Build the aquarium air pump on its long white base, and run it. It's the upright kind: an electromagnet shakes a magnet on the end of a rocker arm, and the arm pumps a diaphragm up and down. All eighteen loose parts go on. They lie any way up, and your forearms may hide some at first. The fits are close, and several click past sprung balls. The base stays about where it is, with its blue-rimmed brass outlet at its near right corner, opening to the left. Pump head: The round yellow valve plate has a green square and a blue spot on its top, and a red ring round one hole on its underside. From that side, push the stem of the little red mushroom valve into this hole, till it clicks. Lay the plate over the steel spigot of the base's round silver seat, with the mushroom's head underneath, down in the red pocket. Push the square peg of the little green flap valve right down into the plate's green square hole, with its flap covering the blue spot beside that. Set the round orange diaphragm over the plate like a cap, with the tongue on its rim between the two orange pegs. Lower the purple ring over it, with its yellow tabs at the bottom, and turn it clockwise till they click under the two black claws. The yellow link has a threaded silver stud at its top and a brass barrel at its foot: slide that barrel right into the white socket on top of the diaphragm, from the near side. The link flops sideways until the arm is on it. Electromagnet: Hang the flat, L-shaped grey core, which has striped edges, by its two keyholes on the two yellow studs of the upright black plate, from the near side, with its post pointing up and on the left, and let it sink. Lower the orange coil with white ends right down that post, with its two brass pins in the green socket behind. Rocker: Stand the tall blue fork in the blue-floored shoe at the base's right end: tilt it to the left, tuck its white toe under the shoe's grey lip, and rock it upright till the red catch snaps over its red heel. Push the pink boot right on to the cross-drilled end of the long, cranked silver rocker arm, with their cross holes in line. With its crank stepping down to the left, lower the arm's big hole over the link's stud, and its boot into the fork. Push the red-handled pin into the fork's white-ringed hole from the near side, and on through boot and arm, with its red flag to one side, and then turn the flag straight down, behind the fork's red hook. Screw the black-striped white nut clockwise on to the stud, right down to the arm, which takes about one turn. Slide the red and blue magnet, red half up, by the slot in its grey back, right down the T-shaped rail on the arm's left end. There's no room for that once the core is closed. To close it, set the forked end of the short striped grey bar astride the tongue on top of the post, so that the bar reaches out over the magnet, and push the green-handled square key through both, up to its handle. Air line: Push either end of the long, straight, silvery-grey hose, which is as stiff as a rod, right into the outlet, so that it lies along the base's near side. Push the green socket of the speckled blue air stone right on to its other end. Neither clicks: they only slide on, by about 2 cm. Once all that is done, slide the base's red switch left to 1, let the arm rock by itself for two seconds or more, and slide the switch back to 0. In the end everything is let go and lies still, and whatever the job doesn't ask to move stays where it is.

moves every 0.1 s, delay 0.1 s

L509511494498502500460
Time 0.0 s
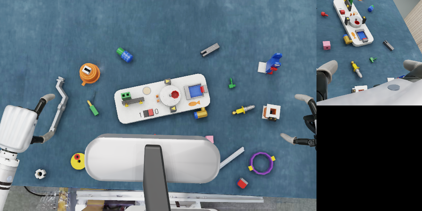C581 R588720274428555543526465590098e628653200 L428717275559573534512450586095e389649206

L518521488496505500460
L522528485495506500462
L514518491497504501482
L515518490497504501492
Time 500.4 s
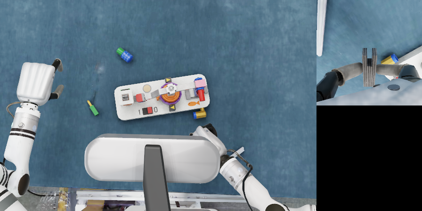C581 R535758261514597522415500553017e617685213 L431725303542586530505465593037e411644247

R492517494
R494513496501499500490
R495514496501498499490
R495516495
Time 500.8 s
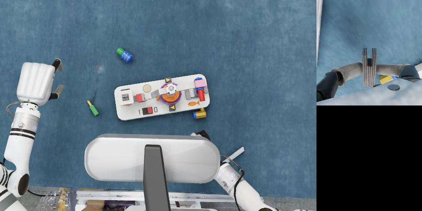C581 R533765258513597522414500552017e614691209 L431725303542586530505465593037e411644247

R495512497
R496509498
R497507498
R498506499501499500490
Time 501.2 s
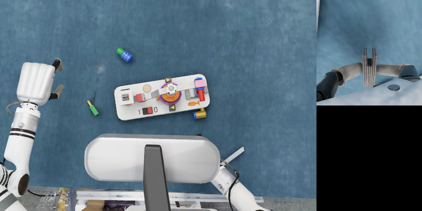C581 R531770256514597522414501551017e612694207 L431725303542586530505465593037e411644247

R498506499
R499506500
R498506499
R499503500
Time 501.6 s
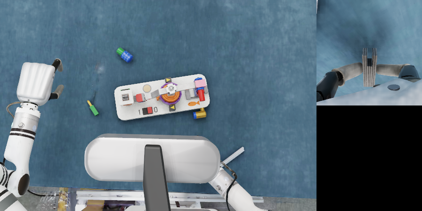C581 R530772255513597522413501550017e611695207 L431725303542586530505465593037e411644247

hold
R500499503
R500499503
R500499503
R501499502
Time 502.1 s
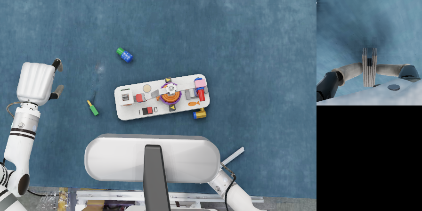C581 R529773254513597522413501550017e610696206 L431725303542586530505465593037e411644247

hold
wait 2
R501504501
R501508501
R500509501
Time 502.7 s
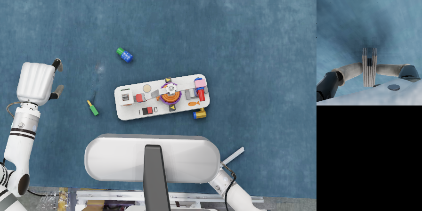C581 R530774255514596523414500550017e610696206 L431725303542586530505465593037e411644247

R499507500500499501490
R499506500
R500506500
R499506499
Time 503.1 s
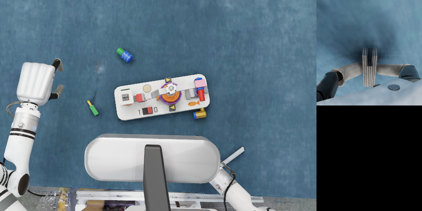C581 R530777255513596523413500550017e609697206 L431725303542586530505465593037e411644247

R499504499
R499502499
hold
hold
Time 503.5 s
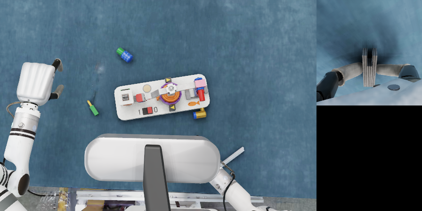C581 R530778255513596523413500550017e609697207 L431725303542586530505465593037e411644247

R498500499
R498500499
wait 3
R500498499499500500522
R500497500499500500522
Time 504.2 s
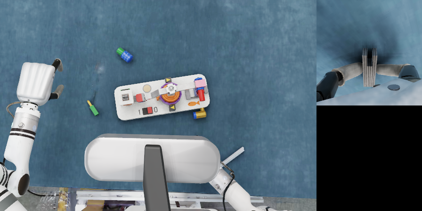C581 R530778255513597523413500550017e609697207 L431725303542586530505465593037e411644247

R500497501500500500515
R502499501
hold
hold
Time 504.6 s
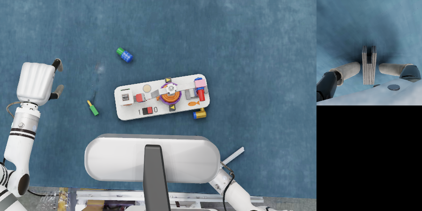C581 R530777255513597522413500549028e609697207 L431725303542586530505465593037e411644247

hold
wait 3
R499483498
R498467496
R499471499491501505500
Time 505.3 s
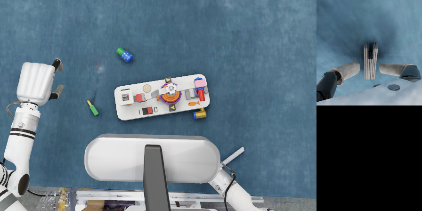C581 R530773255514596524413500549028e611695207 L431725303542586530505465593037e411644247

R503483503484501509500
R505491507485500507500
R504496506487499506500
R503499506486499507500e508483506
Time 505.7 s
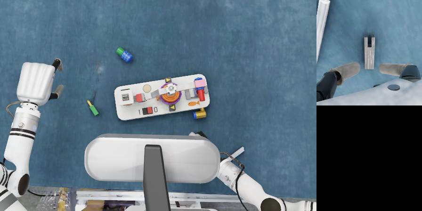C581 R530766255502600504413500550028e616686213 L431725303542586530505465593037e411644247

R506500507486499506500
R507500508485500507500
R506500508485499508500
R507501508485499508500
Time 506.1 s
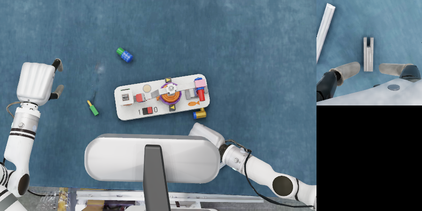C581 R531765258490598483413500550028e619682213 L431725303542586530505465593037e411644247

R503501506483499508500
R502500506483500509500
R501499507483500510500
R500499504489500506500
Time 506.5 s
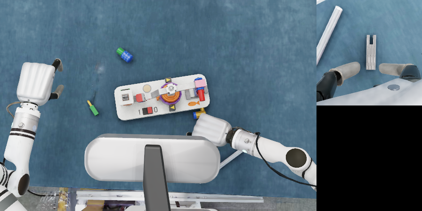C581 R534766260477588459413501549028e617686212 L431725303542586530505465593037e411644247

R498498502497500502500
R498499499
hold
hold
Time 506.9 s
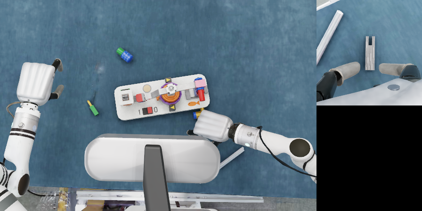C581 R534766261476587456413500549028e615688213 L431725303542586530505465593037e411644247

hold
R498509497
R497517495
R496519493499501501500
R497512495
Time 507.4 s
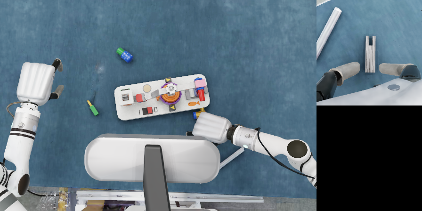C581 R533770260476587457413500549028e614690212 L431725303542586530505465593037e411644247

R497509497
R498509498
R498509498
R499508498
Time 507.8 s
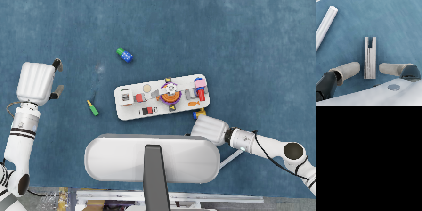C581 R532774258475587457413500549028e612694211 L431725303542586530505465593037e411644247

R499506499
R499506499
R499506499
R499506499
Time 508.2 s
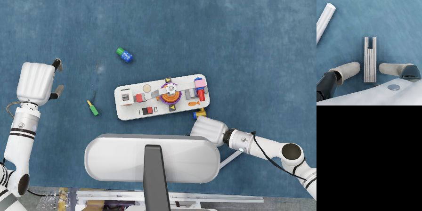C581 R532777258475587456413500549028e610695210 L431725303542586530505465593037e411644247

R499503500
hold
hold
hold
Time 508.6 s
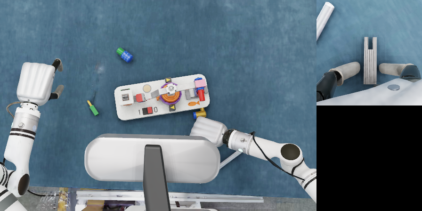C581 R532778258475586456413500549028e609696210 L431725303542586530505465593037e411644247

R500500500500501500469
R500501500500501500469
R500501500500500500488
R499501500500500500488
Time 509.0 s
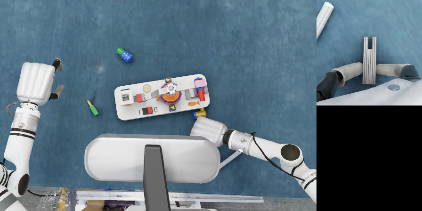C581 R532778258475586457413500550017e609696209 L431725303542586530505465593037e411644247

R500501500500500500488
hold
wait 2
R502485500 L501510494499506504490
R503470500 L503520488498511508490
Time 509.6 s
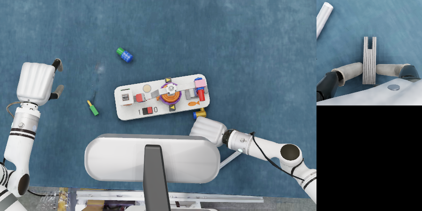C581 R531777257474586456414500550017e610696209 L431726303542586529507465593037e411644247

R502472501 L501519488498510507500
R512477502 L502517489499509506500
R522476502 L501518489499510507500
R526473504 L502520488498511507500
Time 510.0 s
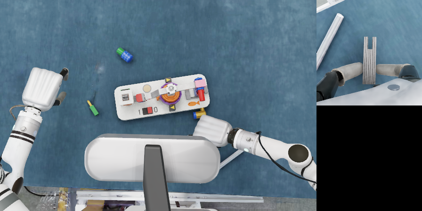C581 R535767258475586456413500550017e616688210 L432733298537590522524468592033e410648247

R527474503 L501519489498510507500
R528475502 L502520488498510508500
R529475503 L502520488498510508500
R518483502 L501513492499507504500
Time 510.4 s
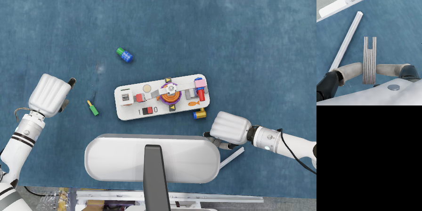C581 R547756259475586457414500550017e621680206 L433741293529595515542474587033e411653248

R519483502 L501513492499507504500
R524479501 L502516490498509506500
R530476504 L503519488498510507500
R519484502 L501513492499507505500
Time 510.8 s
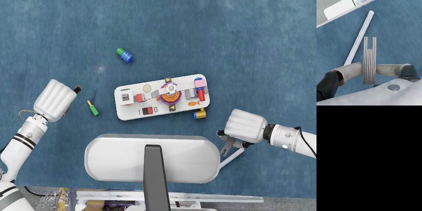C581 R555750260475586457413500550017e624674205 L434746290524596511552478583032e411656249

R520484502 L501513492499507505500
R524479502 L501516491499509507500
R530475505 L503519488498510507500
R519483502 L502512492498507504500
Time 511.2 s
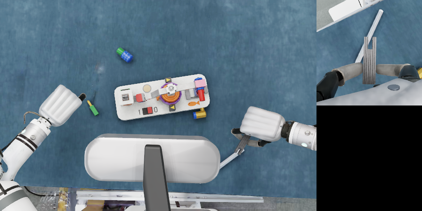C581 R566742261475586457413500550017e626668203 L435753286516598507564484575032e413659249

R519484502 L501513492498507505500
R524479502 L501516491499509507500
R528476504 L503518489498510507500
R519483502 L502512492499507504500
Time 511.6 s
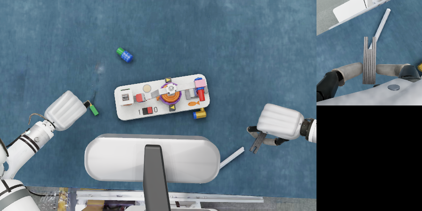C581 R574736261475586456413500550017e627664203 L435758283510599504572490569032e414661250

R515486502 L501510494499506504500e499503499
R514486502 L501510494499506504500
R513486502 L501509496499505503500
R510489501 L501508496500504503500
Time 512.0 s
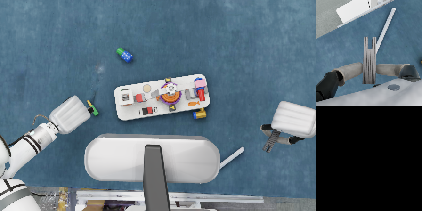C581 R580731262475586456414500550017e627661203 L436762281505600502578495562032e415663250

R508491502 L500507496499503503500
R507492502 L500505496499503502500
R505492501 L500504497
R505493501 L500504497500502501500
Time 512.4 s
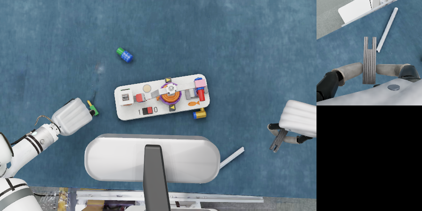C581 R584728262475586456414500550017e627659204 L436764279502600501581498559032e415664251

R505493501 L500504497500502502500
R505493501 L500504497499503502500
R503494501 L501503498
R500496501
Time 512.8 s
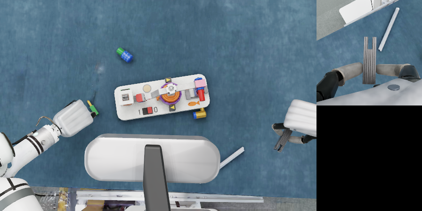C581 R586726262475586456414500550017e627658204 L436766278500600501582500557032e416664251

R499497501
R499498501
R499498500
R499498500
R499498500
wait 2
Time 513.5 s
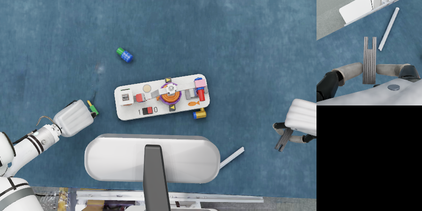C581 R586726262475586456413500550017e627658205 L436766278500600500583500556032e416665251

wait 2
L509505510501501500500
L517509519501502500500
L516506517
L511507514
L510510512500501500500
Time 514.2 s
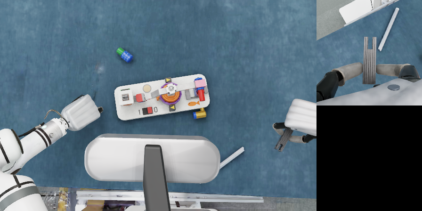C581 R586726262475586456413500550017e627658205 L441769283500600501584500555032e419666253

L511510512
L506505508
L502506504
L501508502
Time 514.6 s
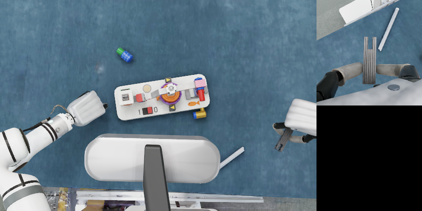C581 R586726262475586456413500550017e627658205 L444772287500600501584500554032e422669253

L501509500
L500508500
L500506501
L500505501
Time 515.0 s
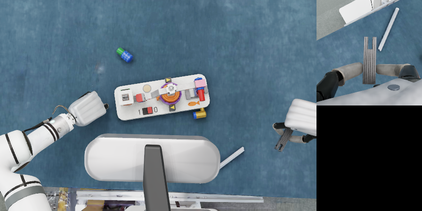C581 R586726262475586456413500550017e627658205 L444776287500600501584500554032e422672252

L501506501
L500506500
L500503500
hold
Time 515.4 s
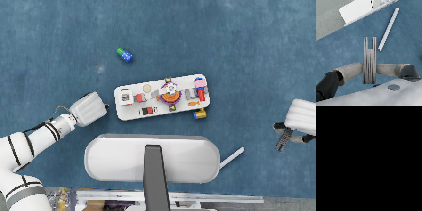C581 R586725262475586456413500550017e627658205 L444778287500600501584500554032e422675251

hold
hold
L500502500500500500489
L500503500500500500489
L500502500
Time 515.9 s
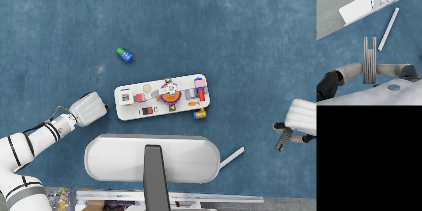C581 R586725262475586456413500550017e627658205 L444778287500600501584500554023e422675251

hold
hold
hold
L500500501500500500481
L500501500500500500481
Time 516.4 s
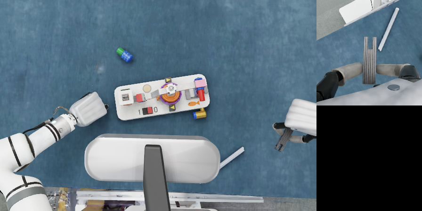C581 R586725262475586456413500550017e627658205 L444778287500600501584500554017e422675251

L500501500500500500491
L500500500500500500491
L500500500500500500491
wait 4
L501483499499500500491
L501467499497499500491
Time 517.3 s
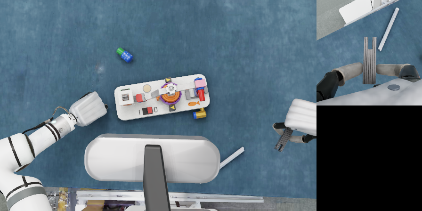C581 R586725262475586456413500550017e627658205 L445777286500600500584500554013e422672252

L501472499493495500491
L501487497489493500491
L502498493486491501491
L501501495486490501491
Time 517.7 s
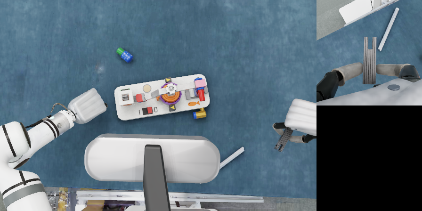C581 R586725262475586456413500550017e627658205 L445770285500599488580507560013e425662256

L502502494485489501491
L502500495485489501491
L503498495485488501491
L502498494486488502491
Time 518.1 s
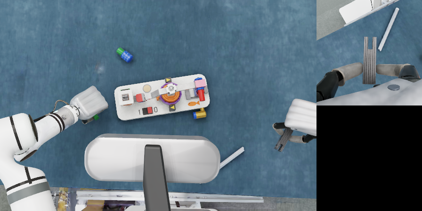C581 R586725262475586456413500550017e627658205 L447770282503594467569522569013e431655260

L501497494487487503491
L502496494487486503491
L503496495487486502491
L503496495488486502491
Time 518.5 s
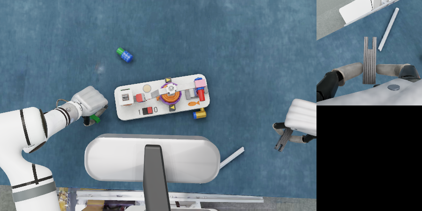C581 R586725262475586456413500550017e627658205 L448769279509586449553539575013e438649262

L502497495489485503491
L503498495490485503491
L504499495490485504491
L504499495490484504491
